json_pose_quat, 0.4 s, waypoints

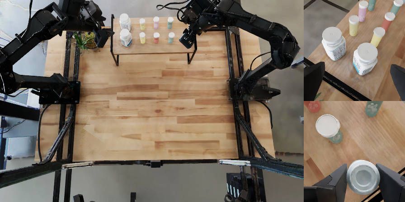R 217 -153 217, 25 35 -91, 81 -58 0, 31. L 208 191 295, 36 -65 -67, -87 -50 1, 73. Camera -261 15 983, 21 0 -98, -2 -100 0
{"right": {"position": [0.217, -0.153, 0.217], "rotation": [0.100, -0.868, -0.445, -0.194], "gripper": 0.031}, "left": {"position": [0.208, 0.191, 0.295], "rotation": [0.207, 0.792, -0.457, 0.348], "gripper": 0.073}}

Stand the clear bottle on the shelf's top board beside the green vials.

{"right": {"position": [0.217, -0.152, 0.197], "rotation": [0.098, -0.869, -0.445, -0.195], "gripper": 0.023}, "left": {"rotation": [0.208, 0.792, -0.457, 0.347]}}
